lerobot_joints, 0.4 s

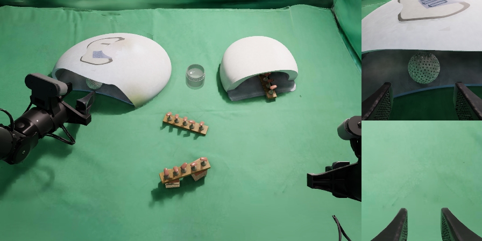R joints 11 49 -33 -8 49 12, 200 -286 152, 49 -2 -87, -1 -100 1, 29. L joints -1 115 -42 29 -47 -6, 447 221 49, 85 -38 -37, -41 -91 -1, 57. Camera -1 -13 681, 50 0 -86, -1 -100 0
{"right_j1.pos": 10.6, "right_j2.pos": 48.9, "right_j3.pos": -32.5, "right_j4.pos": -7.8, "right_j5.pos": 48.9, "right_j6.pos": 12.4, "right_grip.pos": 29, "left_j1.pos": -1.1, "left_j2.pos": 114.6, "left_j3.pos": -41.8, "left_j4.pos": 28.7, "left_j5.pos": -47.5, "left_j6.pos": -6.3, "left_grip.pos": 57}

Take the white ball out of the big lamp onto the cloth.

{"right_j1.pos": 10.6, "right_j2.pos": 48.9, "right_j3.pos": -32.5, "right_j4.pos": -7.8, "right_j5.pos": 48.9, "right_j6.pos": 12.4, "right_grip.pos": 30, "left_j1.pos": -3.9, "left_j2.pos": 119.6, "left_j3.pos": -48.9, "left_j4.pos": 26.1, "left_j5.pos": -45.2, "left_j6.pos": -6.3, "left_grip.pos": 58}
